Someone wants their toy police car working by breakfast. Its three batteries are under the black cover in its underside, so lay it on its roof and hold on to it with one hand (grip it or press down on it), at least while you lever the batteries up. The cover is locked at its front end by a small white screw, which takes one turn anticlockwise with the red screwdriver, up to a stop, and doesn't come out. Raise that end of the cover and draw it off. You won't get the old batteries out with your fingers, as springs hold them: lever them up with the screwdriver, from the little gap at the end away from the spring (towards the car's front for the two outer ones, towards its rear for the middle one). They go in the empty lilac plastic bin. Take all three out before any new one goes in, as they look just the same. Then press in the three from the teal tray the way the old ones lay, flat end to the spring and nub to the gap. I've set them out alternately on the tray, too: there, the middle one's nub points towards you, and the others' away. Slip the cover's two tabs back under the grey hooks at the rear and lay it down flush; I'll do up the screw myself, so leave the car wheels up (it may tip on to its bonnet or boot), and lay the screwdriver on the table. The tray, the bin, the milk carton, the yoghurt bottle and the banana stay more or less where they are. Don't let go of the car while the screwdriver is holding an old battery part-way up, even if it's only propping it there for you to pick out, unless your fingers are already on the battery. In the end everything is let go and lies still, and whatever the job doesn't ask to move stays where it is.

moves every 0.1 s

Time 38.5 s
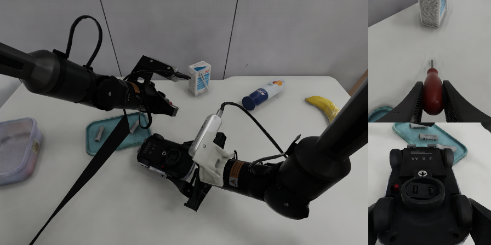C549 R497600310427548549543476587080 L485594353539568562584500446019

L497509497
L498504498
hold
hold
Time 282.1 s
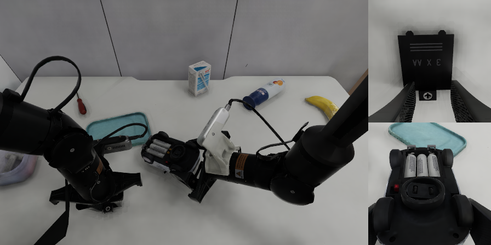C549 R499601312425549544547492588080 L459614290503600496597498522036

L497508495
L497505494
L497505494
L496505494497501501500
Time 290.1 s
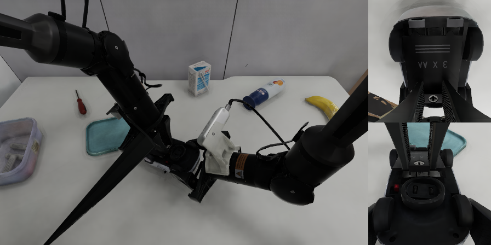C549 R499601312425549545547492588080 L489595316540590484546495589018

L499502501
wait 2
L500499501
L500498502
L500498503
L500498503
L500498503
L500498503
L500498503
L500498502
L501498502
L501498503
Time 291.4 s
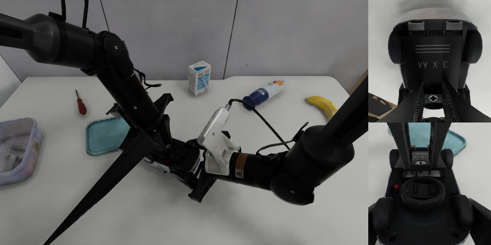C549 R499601312425549545547492588080 L489595316540590484545495589018

L500498502
L500498501
L500498501
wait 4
L501497500
L501496500
L500496500
L500496500
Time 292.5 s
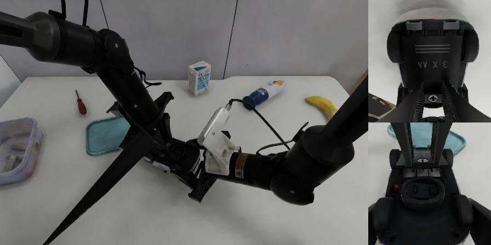C549 R499601312425549545547492588080 L489595317540590485546494589018

L500498500
hold
L500500498
L499500497
L499501498
L500501498
L500501498
L499501498
L499501498
L500501498
L500501498
L500503498
L500505498
L500504498
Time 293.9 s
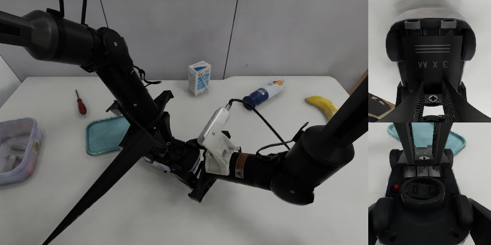C549 R499601312425549545547492588080 L489594317540590485545494589018

L500504499
L501503499
L501503500
L501502500
L502502500
L501502500
L501502499
L501502500
hold
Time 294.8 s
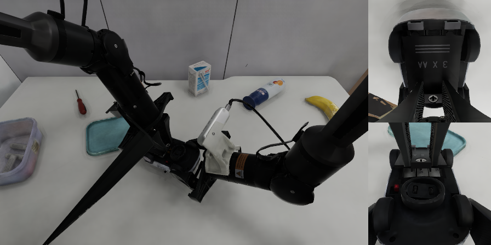C549 R499601312425549545547492588080 L489595317540590485546495589018

hold
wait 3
L499500501
L497501502
L495501503
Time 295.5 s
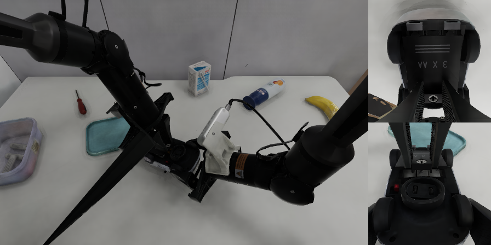C549 R499601312425549545547492588080 L489595317540590485546495589018

L494501504
L493502504
L492502504
L494502503
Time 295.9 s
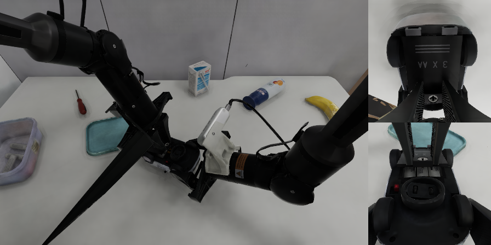C549 R499601312425549545547492588080 L488595318541590485546494588018

L495502502
L495502502
L495502502
L495502502
L495502502
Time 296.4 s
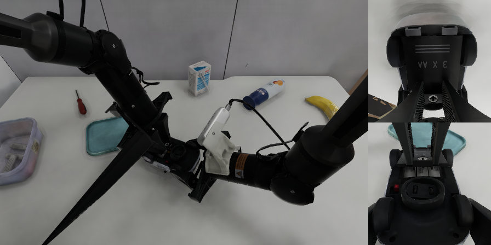C549 R499601312425549545547492588080 L488595318541590485546494588018

L495501502
L496501502
L496501502
L497501502
L497501502
L497501502
L497501501
L497501501
L498501501
L498501501
L498501501
L498501501
L498501501
L498501501
L498501501
L498501501
L498501501
L498501501
L499502500502500504500
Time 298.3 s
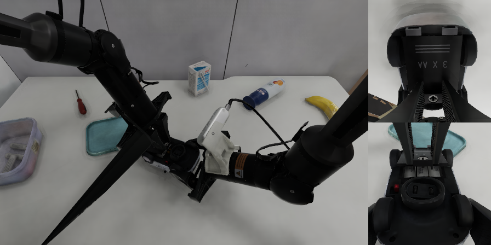C549 R499601312425549545547492588080 L488595318541590484546494589018

L499504500504500508500
L500505500506499510500
L501506501507499511500
L501506501506498511500
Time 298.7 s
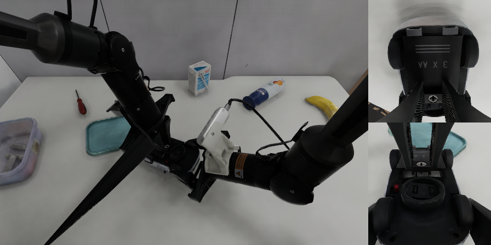C549 R499601312425549545547491588080 L488596317532594489547494588018

L501506501506497511500
L501504501504498507500
L501502501503498504500
L501501501
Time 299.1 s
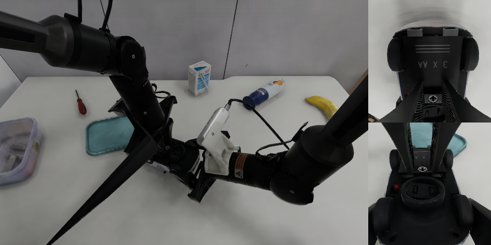C549 R499601312425549545547492588080 L488597317525597493545494589018

hold
hold
hold
hold
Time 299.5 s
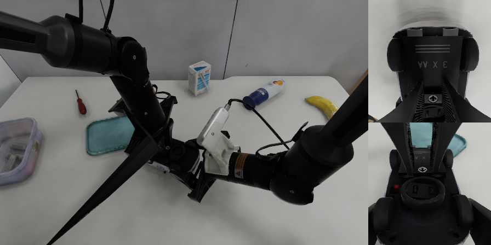C549 R499601312425549545547492588080 L488598317525597494545494589018

hold
hold
hold
hold
L501502500501500503500
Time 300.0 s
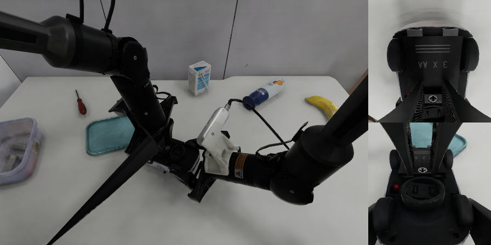C549 R499601312425549545547492588080 L489598317524597494545494589018

L502503500503500506500
L502504499504500508500
L502504499505499509500
L501502499503499506500
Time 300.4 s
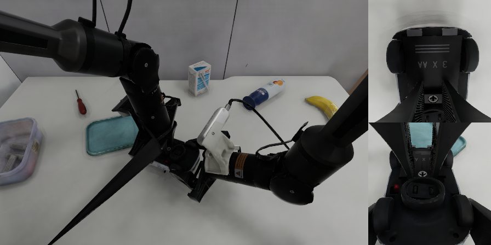C549 R499601312425549545547492588080 L489599317516599499546493589018

L501502498501499503500
L501502498
L501502498
L501502498
L501502498
L501502498
L501502498
L501502498
L501502498
L501502498
L501502498
L501502498
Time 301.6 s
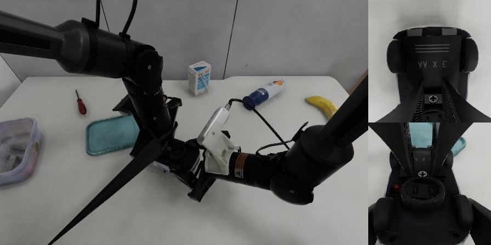C549 R499601313425549545547492588080 L489599318514599500546493588018

L501502498499500500515
L501502498499500501515
L502502497499500500509
L506501492
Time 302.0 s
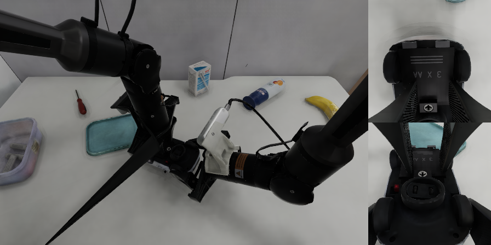C549 R499601312425549545547491588080 L487599320513599502546492589032

L506501491
L506501492
L506494491
L506486490498500498500
L506480489498501497500
L505474490498501497500
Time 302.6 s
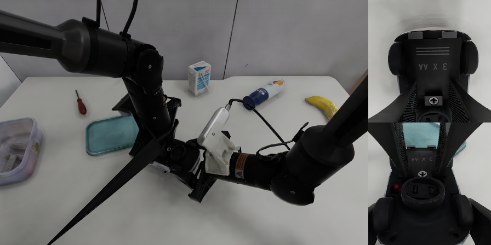C549 R499601312425549545547491588080 L488598317513599499546495589032

L504476495500501497500
L503480500501501497500
L503484502502500497500
L503485502502500497500
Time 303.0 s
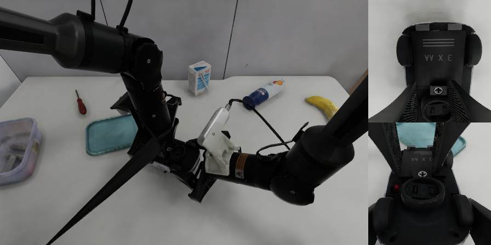C549 R499601312425549545547491588080 L489596316513599498546496589032

L503485503502500498500
L503486503502501498500
L502489502
L501493501
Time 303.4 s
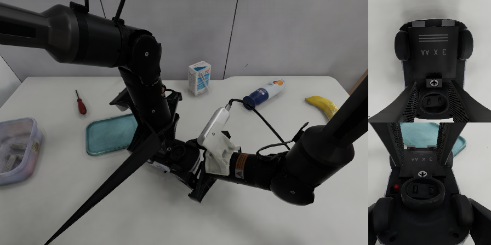C549 R499601312425549545547492588080 L489593316515599499546494589032

L501497500
hold
hold
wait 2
L492488500502500497500
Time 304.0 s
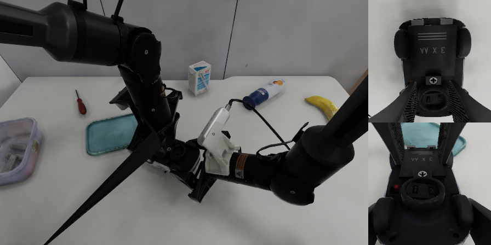C549 R499601312425549545547492588080 L489592316516599500547493588032

L484476499504500495500
L466469498508500490529
L453469497511499487529
R498499501497505499490 L454476497513499487516
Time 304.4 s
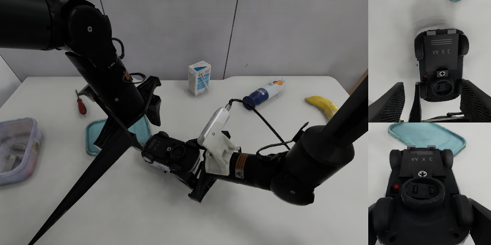C549 R499601312425549545547492588080 L478581314526596507546481587059

R496498501493510498490 L462480499513499489500
R494497502490514496490 L479490501509499493500
R494496503489516496490 L490497502505499496500
R493495505489513493490 L497502503
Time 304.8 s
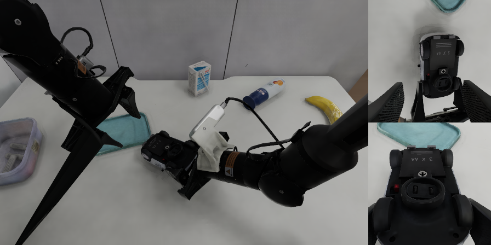C549 R497600313435558549558497581080 L471577313533593515544470585060

R493494506488509490490 L498503503
R493494507489505489490 L498503503
R494494506491503490490 L498503503
R496496504495501494490 L499502502
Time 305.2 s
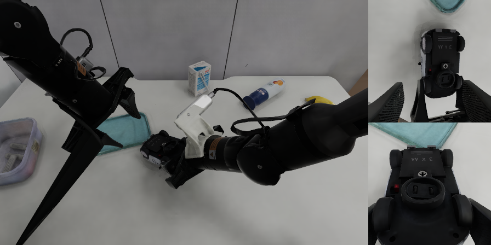C549 R495599314445571545563499578080 L471577314534593516544469585060

R498497502498501497490 L499501502
R499497501
R499497501
R499497501
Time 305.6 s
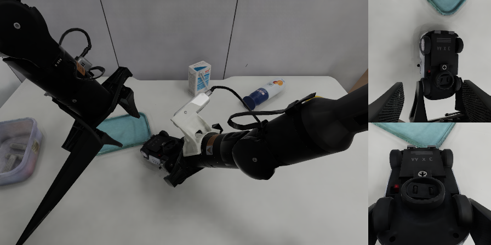C549 R495599314447573544563499578080 L471577314534593517543469585060

R499497502
R499498502
R499498501
R499498501
R499498501
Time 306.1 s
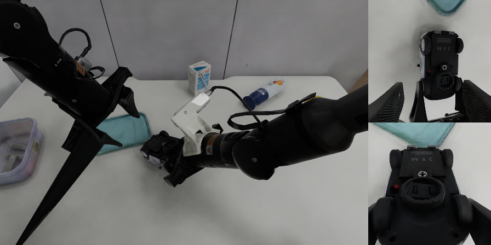C549 R495599314447573544563499578080 L471577314534593517543469585060

R499498501
R499498501
R499498501
R499498501501500501521
R499498501500500501521
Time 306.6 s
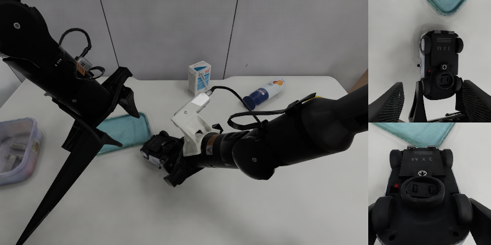C549 R495599314447573544563499578089 L471577314534593517543469585060

R499498501500500501517
hold
hold
hold
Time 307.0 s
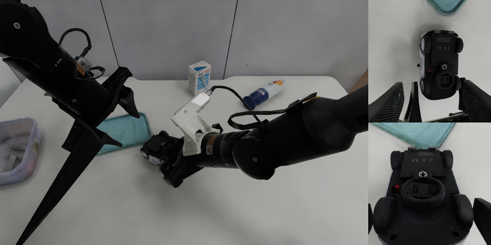C549 R495598314447572544563500578099 L471577314534593517543469585060

hold
R506491496503500503500
R512483491506500506500
R518477485507500509500
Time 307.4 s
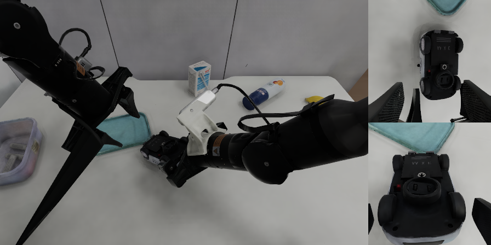C549 R497594313444568547563499577099 L471577314534593517543469585060

R520475483508500510500
R519476483507499509500
R517477484507499508500
R511487489505499505500
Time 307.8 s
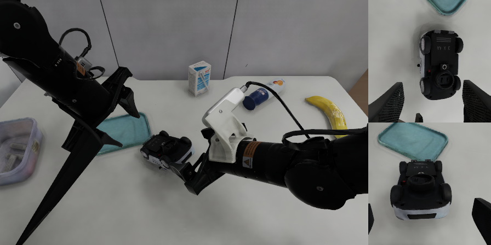C549 R503586309437557552563500577099 L471577314534593517543469585060

R506495493502500502500
R502500496
R501502497
R502503498
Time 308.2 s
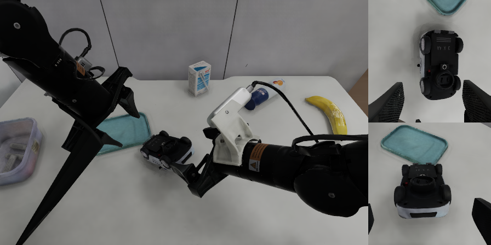C549 R503585308436555553563499578099 L471577314534593517543469585060

R502504498
R502503498
R501503499
hold
hold
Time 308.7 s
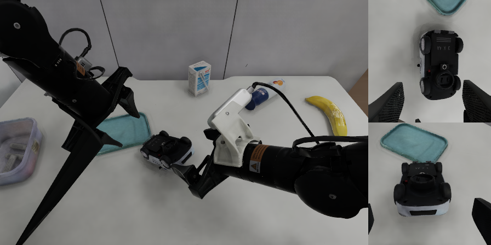C549 R504585307436556553563499578099 L471577314534593517543469585060

hold
hold
hold
hold
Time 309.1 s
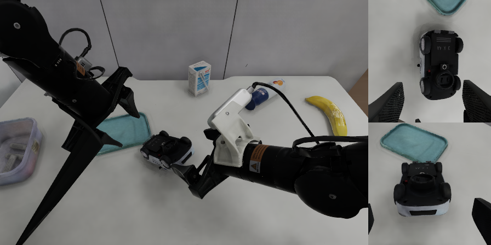C549 R504585307436556553563499578099 L471577314534593517543469585060

hold
hold
hold
hold
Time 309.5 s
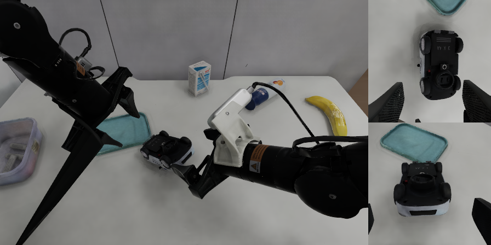C549 R504585307436556553563499578099 L471577314534593517543469585060

hold
hold
hold
hold
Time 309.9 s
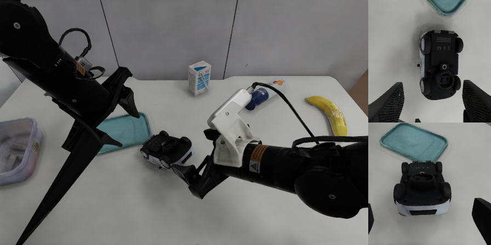C549 R504585307436556553563499578099 L471577314534593517543469585060

done
